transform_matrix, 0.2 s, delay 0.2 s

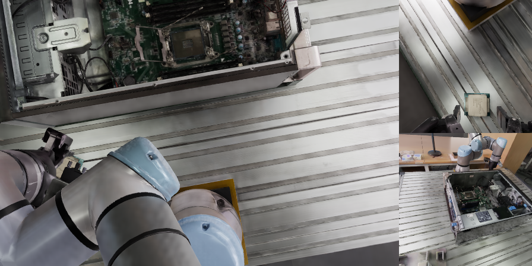R 147 217 44, 0 0 -100, -84 54 0, 62. Camera 147 -27 748, 3 -1 -100, -17 -99 0
matrix: -0.545 -0.839 0.003 0.147 -0.839 0.545 -0.001 0.217 -0.001 -0.003 -1.000 0.044; gripper: 0.062

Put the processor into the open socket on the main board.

matrix: -0.536 -0.844 -0.003 0.148 -0.844 0.536 0.003 0.216 -0.001 0.005 -1.000 0.015
